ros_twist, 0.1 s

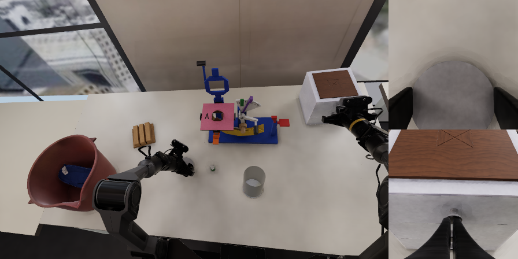R 526 -350 142, 85 7 -52, 8 -100 1, 0. L 333 250 15, 34 -19 -92, -47 -88 1, 75. Camera -6 1 892, 50 22 -84, 12 -98 -18

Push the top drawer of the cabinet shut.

right_twist: {linear: {x: -0.016, y: -0.005, z: 0.011}, angular: {x: 0.00, y: 0.00, z: 0.00}}
right_gripper: {position: 0.000}
left_twist: {linear: {x: 0.000, y: 0.000, z: 0.000}, angular: {x: 0.00, y: 0.00, z: 0.00}}
left_gripper: {position: 0.041}
